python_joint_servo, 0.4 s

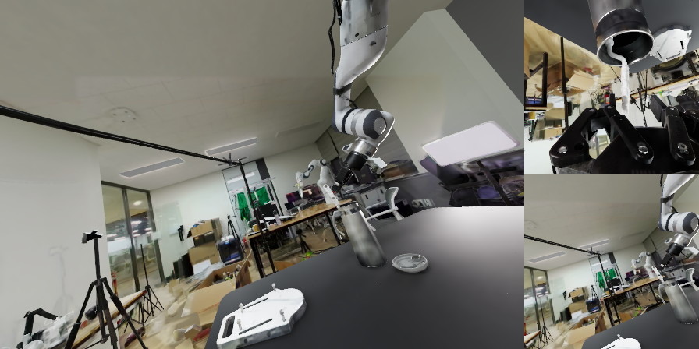R joints 1 26 -8 -111 77 124 -114, 675 84 303, 34 73 -60, -84 52 16, 51. Camera 17 394 330, 98 -4 21, 3 -95 -32
arm.servo_j([0.025, 0.452, -0.143, -1.938, 1.349, 2.172, -1.993])
arm.gripper.move(0.051)

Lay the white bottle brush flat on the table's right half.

arm.servo_j([0.054, 0.513, -0.124, -1.886, 1.374, 2.236, -1.947])
arm.gripper.move(0.046)
